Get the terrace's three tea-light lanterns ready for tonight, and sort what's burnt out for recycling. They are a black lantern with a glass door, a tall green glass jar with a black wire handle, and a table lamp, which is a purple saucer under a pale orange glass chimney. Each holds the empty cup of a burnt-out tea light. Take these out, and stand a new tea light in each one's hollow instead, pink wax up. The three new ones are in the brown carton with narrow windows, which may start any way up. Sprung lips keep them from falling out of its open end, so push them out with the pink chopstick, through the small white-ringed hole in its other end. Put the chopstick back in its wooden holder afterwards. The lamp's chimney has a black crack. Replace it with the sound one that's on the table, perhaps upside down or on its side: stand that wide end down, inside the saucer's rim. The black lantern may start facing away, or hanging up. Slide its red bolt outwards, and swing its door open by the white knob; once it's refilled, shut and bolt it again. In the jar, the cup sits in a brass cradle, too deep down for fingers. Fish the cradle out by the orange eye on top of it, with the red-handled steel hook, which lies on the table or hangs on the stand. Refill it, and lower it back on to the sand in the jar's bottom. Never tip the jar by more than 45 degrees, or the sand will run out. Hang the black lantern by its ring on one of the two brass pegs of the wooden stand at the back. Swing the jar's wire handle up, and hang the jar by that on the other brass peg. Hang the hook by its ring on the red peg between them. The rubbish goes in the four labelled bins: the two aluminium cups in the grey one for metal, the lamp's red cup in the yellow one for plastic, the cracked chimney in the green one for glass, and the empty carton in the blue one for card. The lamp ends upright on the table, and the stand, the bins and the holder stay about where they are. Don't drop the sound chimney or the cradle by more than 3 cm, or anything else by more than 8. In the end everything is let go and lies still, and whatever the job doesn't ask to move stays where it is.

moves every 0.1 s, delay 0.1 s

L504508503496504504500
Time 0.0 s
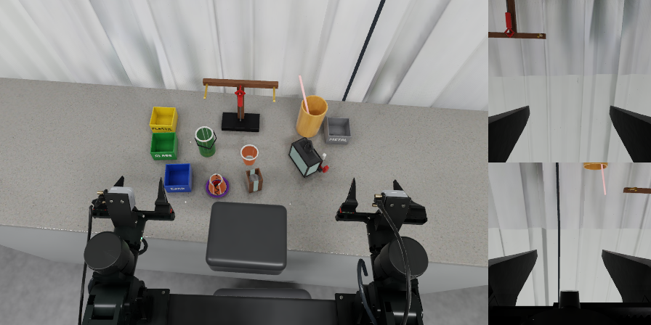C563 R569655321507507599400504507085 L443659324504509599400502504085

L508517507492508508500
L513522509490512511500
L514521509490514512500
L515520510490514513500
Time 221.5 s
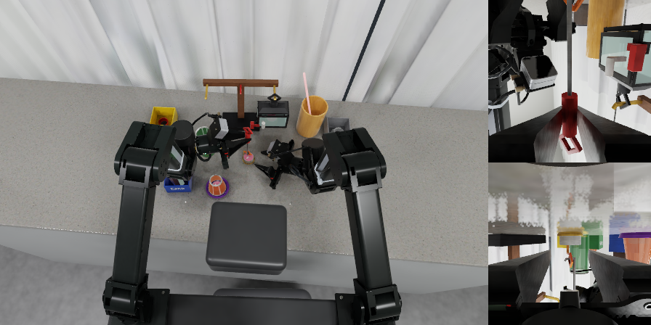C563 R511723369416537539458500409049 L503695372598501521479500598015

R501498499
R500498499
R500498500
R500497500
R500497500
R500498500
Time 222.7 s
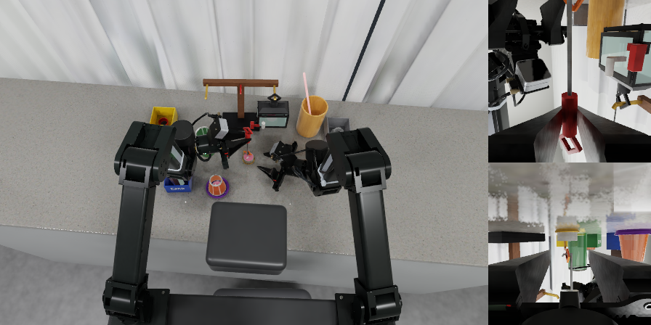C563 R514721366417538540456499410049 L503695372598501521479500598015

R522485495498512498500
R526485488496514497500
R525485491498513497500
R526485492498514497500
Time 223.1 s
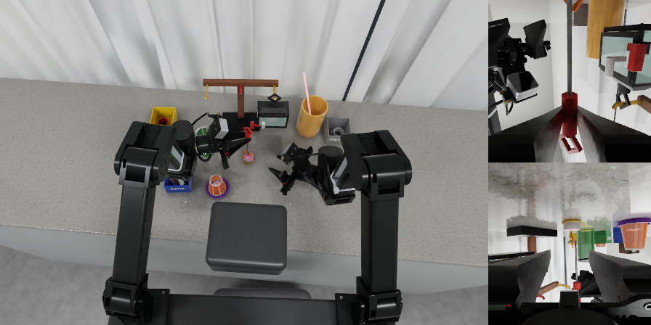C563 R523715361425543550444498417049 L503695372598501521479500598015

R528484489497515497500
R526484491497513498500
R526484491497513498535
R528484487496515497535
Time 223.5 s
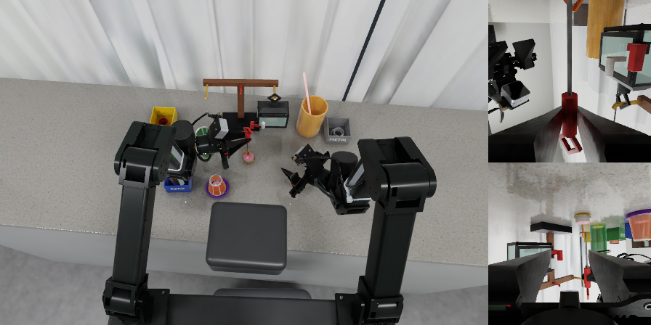C563 R532708357435547560431498427055 L503695372598501521479500598015

R526487489496514497522
R526487489496514497505
R529486486495515497500
R526486488496514498500
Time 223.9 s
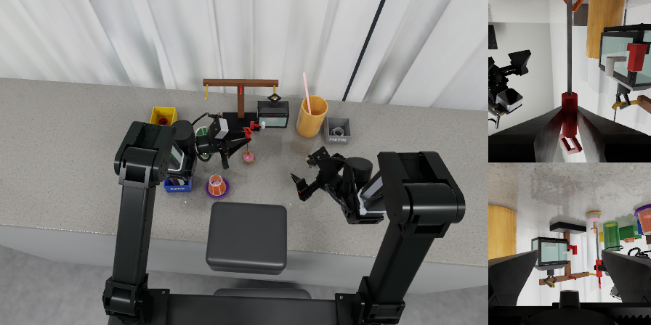C563 R542702352447552568420498440083 L503695372598501521479500598015

R527487487496514498500
R529486485495515497500
R527487488496513497500
R527488487495513498500
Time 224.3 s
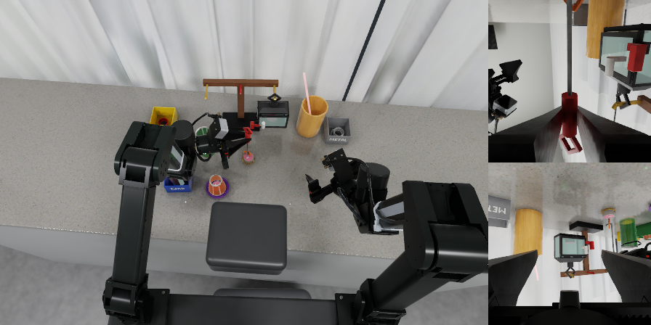C563 R551695347461556573411499454083 L503695372598501521479500598015

R526488486495513498500
R524489487496513498500
R517494491496509498500
R514495493497508499500
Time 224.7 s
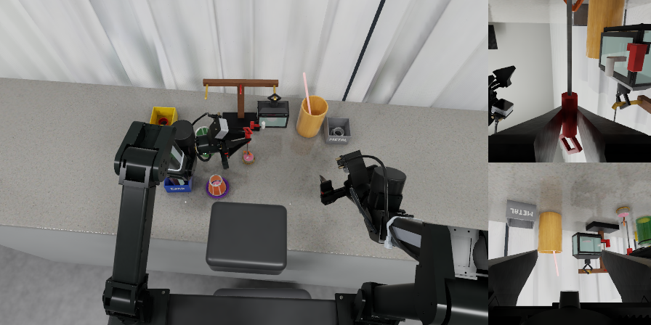C563 R560690342473560575406499466083 L503695372598501521479500598015

R513494494498507499500
R513493495499507499500
R511496495498506499500
R509497497498505499500
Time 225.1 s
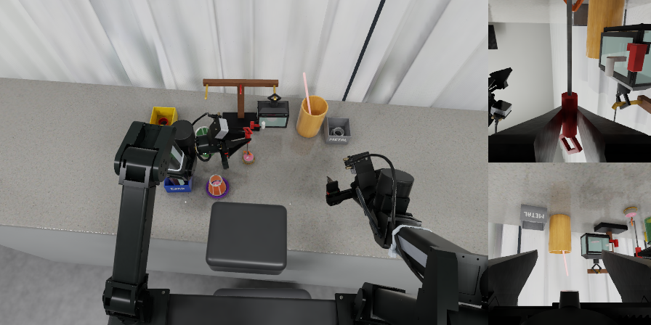C563 R564688339479562576404500473083 L503695372598501521479500598015

R509496497499505499500
R509495498499505499500
R509494499500505499500
R508496499499504499500
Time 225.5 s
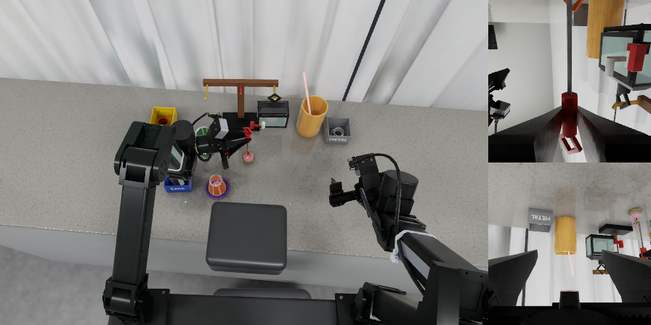C563 R566687338482563575403500477083 L503695372598501521479500598015

R506496501
R504497502
R503496503
R503496503
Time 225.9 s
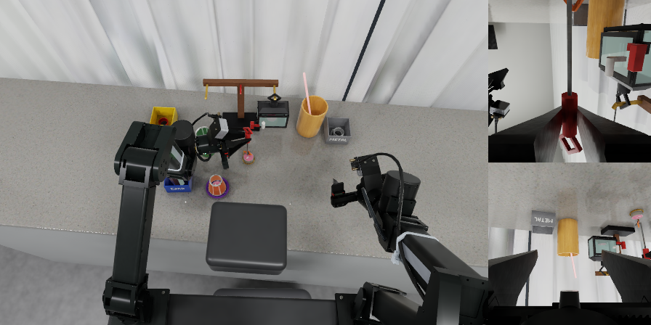C563 R567687337484564575402500479083 L503695372598501521479500598015

R502497502
R501499501
hold
hold
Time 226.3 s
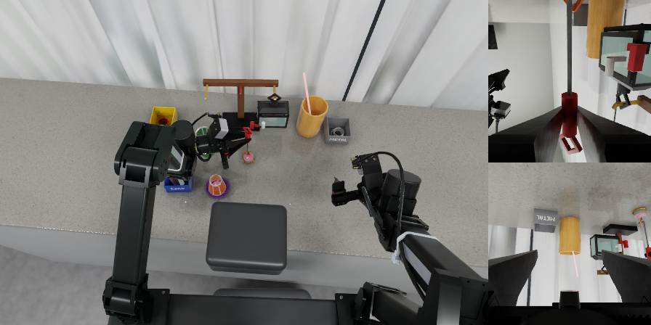C563 R568686338485564575402501480083 L503695372598501521479500598015

hold
L500496500
L500492500
L499481500
L499472501
L493463502500498500490
L488459503500497500490
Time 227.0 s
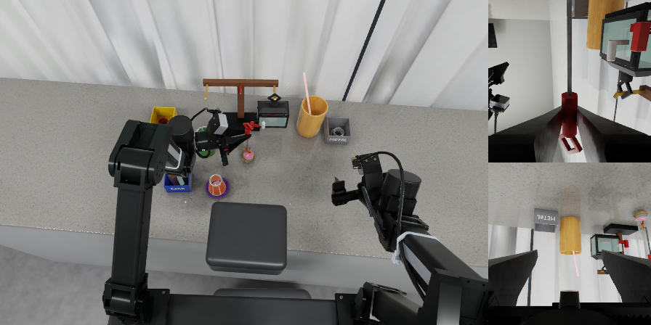C563 R568686338485564576402501480083 L503688372598501521479501598015

L485456505500496500490
L485457504500495500490
L485458504500495500490
L484458505500495500490
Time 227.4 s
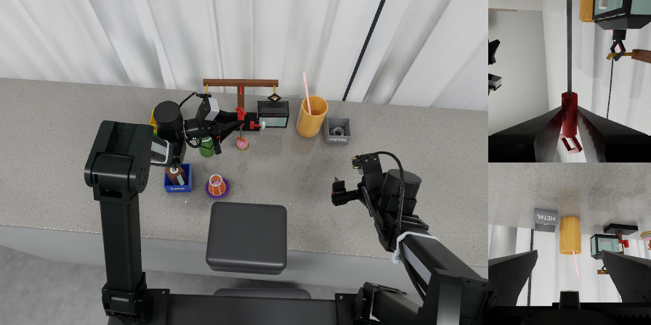C563 R568686338485564576402501480083 L498671373597501526474500597015

L475472507499492500490
L466485509499489500490
L472496508499491500490
L473496509500491499490
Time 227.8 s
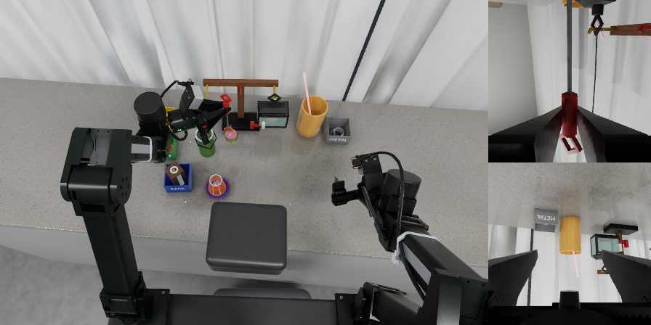C563 R568686338485564576402501480083 L488662376593501536464501593015

L471496508501491499490
L473495507502492500490
L476494507502492500490
L482494506502494500490
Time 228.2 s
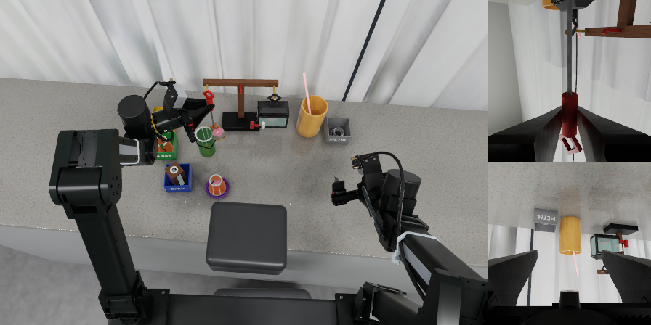C563 R568686338485564576402501480083 L478663378589501545455502589015

L483495505502495500490
L486495504502496500490
L489495503501496500490
L491494503501497500490
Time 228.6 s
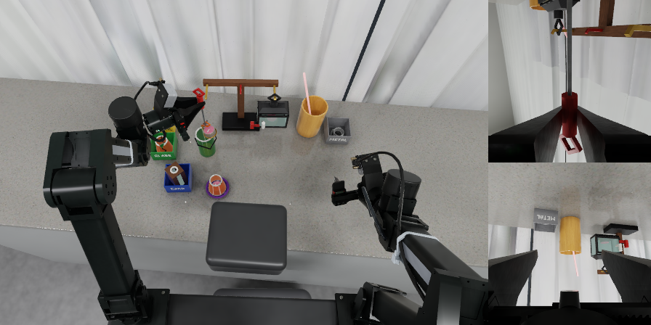C563 R568686338485564576402501480083 L472663380586501551449502586015

L493494502
L495498502501498500490
L497501501
L496503502
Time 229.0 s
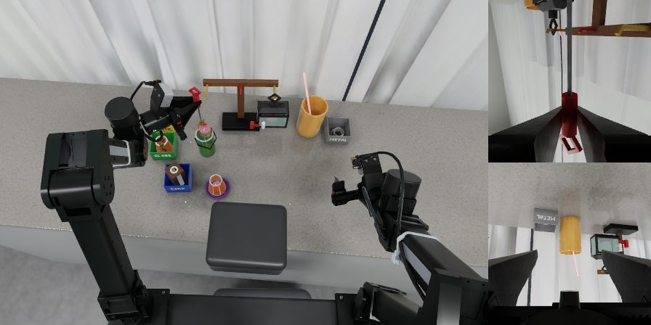C563 R568686338485564576402501480083 L470663380585501553447502585015

L496503502
L497500501
L499497501
L499497501
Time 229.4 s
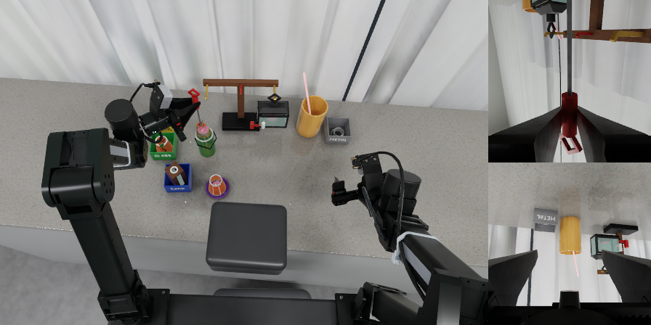C563 R568686338485564576402501480083 L469664381584501554446502584015

L499497501
L500497501
L500498500
L500498500
hold
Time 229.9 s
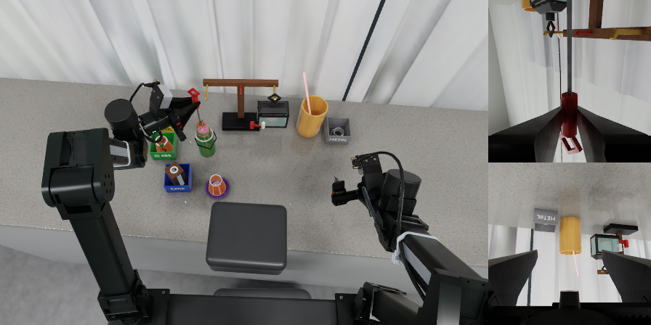C563 R568686338485564576402501480083 L469664381584501554446501584015

hold
L500504500
L499508500
L499511500
L500511499
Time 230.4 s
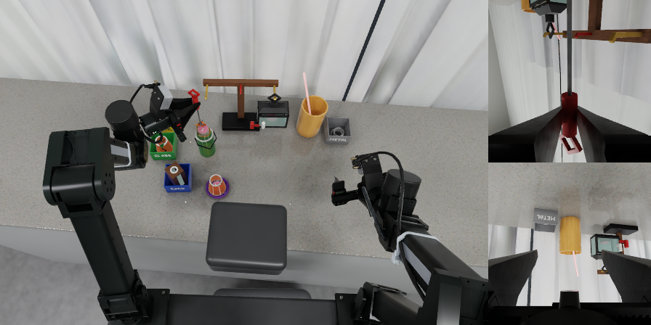C563 R568686338485564576402501480084 L469665381584501554446501584015

L501515499
L501521499
L500526499
L500527499
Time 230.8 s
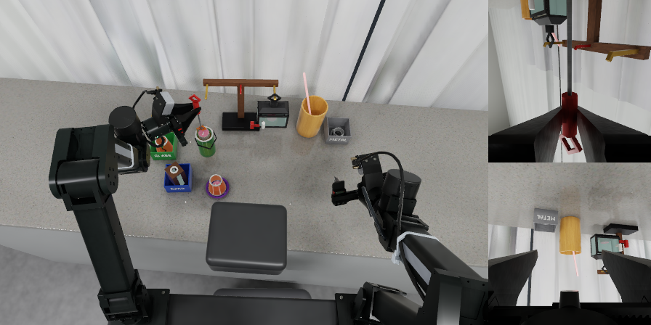C563 R568686338485564576402501480084 L469672381584501554446501584015

L500528499
L500527500
L501527500
L501527499
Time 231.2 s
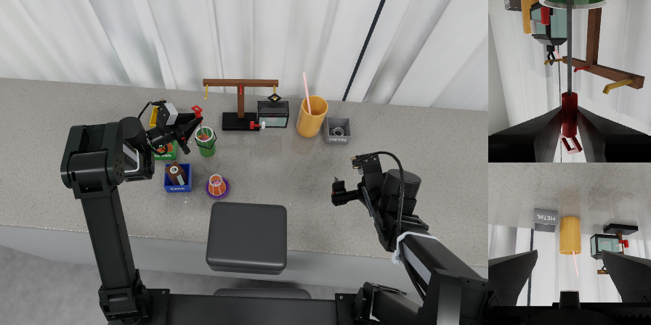C563 R568686338485564576402501480084 L469683381584501554446501584015

L501522499
L501517499
L500513499
L500512499
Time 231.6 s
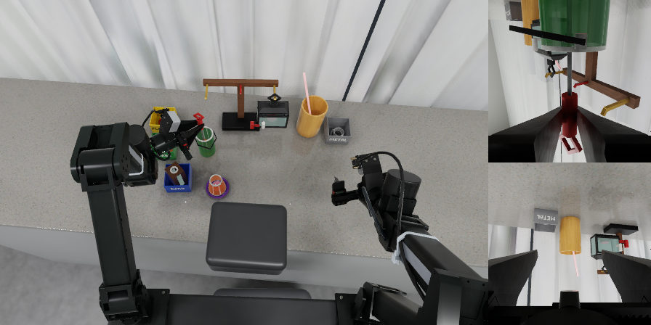C563 R568686338485564576402501480084 L469690381584501554446501584015

L500508499
L501505499
L500502495
L499502492
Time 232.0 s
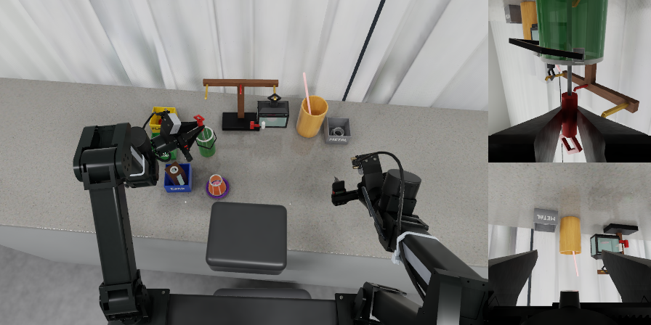C563 R568686338485564576402501480084 L469692381584500554446500584015

L498502490
L498499491
L499499494
L500500496
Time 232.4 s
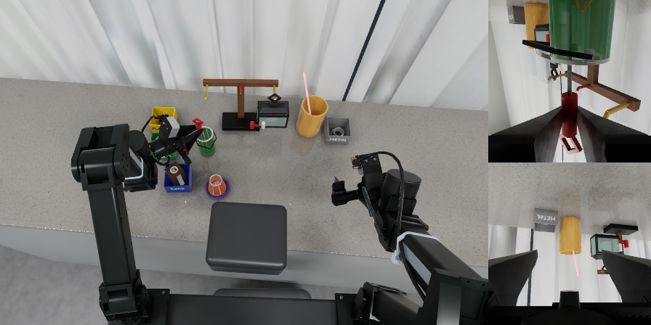C563 R568686338485564576402501480084 L468692378584500554446500584015

L501489497
L501477498
L501470499
L501472498
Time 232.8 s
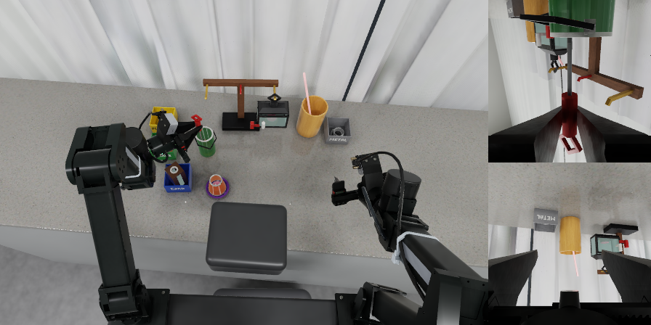C563 R568686338485564576402501480084 L468686378584500554446499584015

L502474497
L502473497
L502485498
L501497498
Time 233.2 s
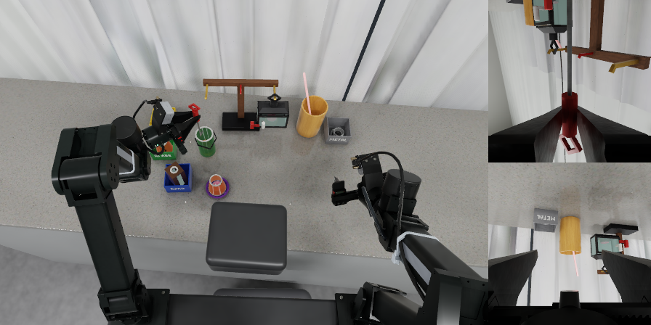C563 R568686338485564576402501480084 L468674378584500554446499584015

L501505498497500500490
L501504498
L501503499
L501502499
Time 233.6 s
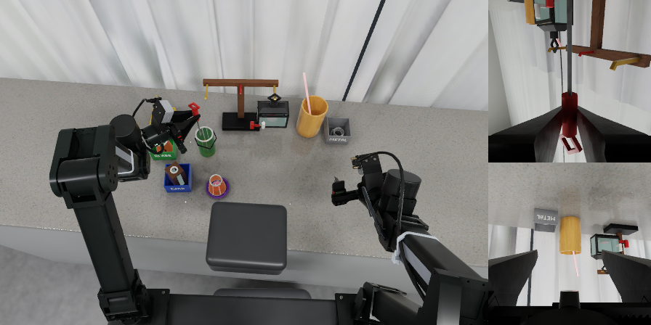C563 R568686338485564576402501480084 L468674378584500554446500584015

L501501499
hold
hold
hold
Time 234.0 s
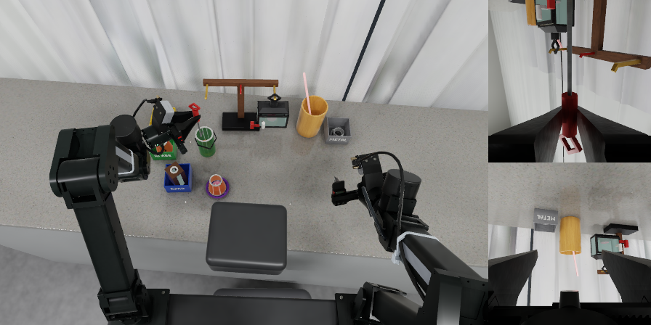C563 R568686338485564576402501480084 L469674378584501554446501584015

L513500507500494500490
L526499515500488499490
L523498513501490500490
L520500515501489499490
L522502519501485499490
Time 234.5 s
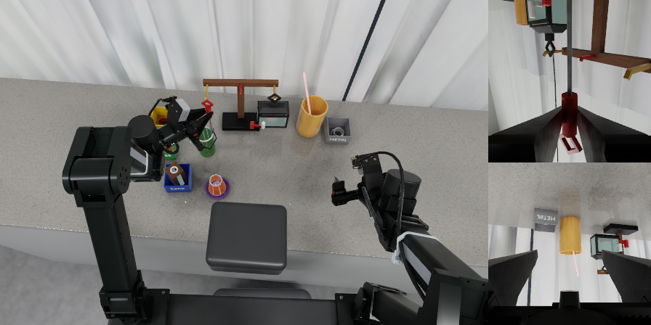C563 R568686338485564576402501480084 L477674381578501562438500578015

L523503516500487499490
L519514513500490499490
L513524514500490499490
L512527512500491499490
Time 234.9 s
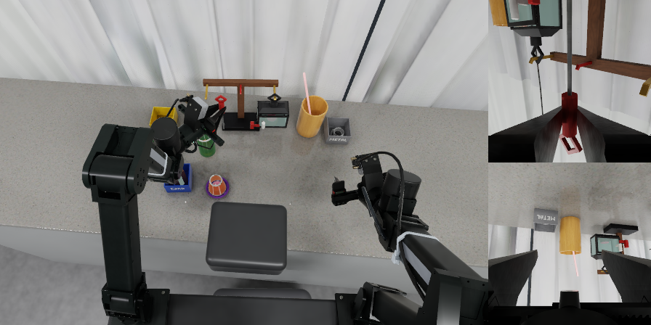C563 R568686338485564576402501480084 L485678387568501573427500569015

L513524512501493499490
L513523513501494499490
L510523512500495499490
L506514508501497499490
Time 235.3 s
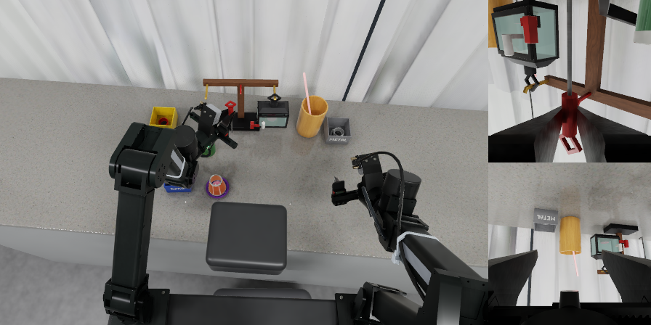C563 R568686338485564576402501480084 L491689391562501578422500562015

L506505510
L507500512
L508501511
L507504508
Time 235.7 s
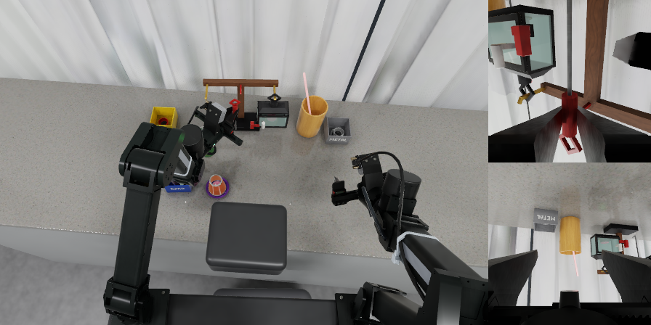C563 R568686338485564576402501480084 L494690395561499579421499561015

L505505507
L504504507
L504504506
L504503506
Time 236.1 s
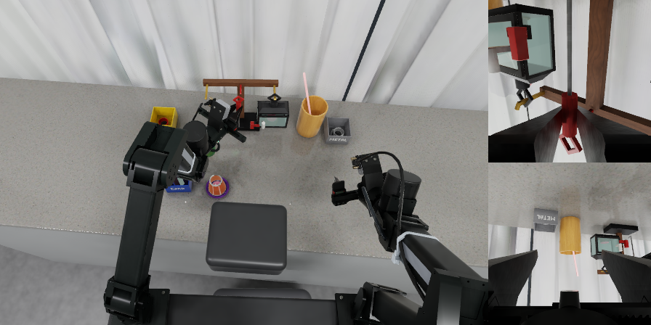C563 R568686338485564576402501480084 L496691397561500579421500561015

L504503506
L502503504
L500504501
L500504500
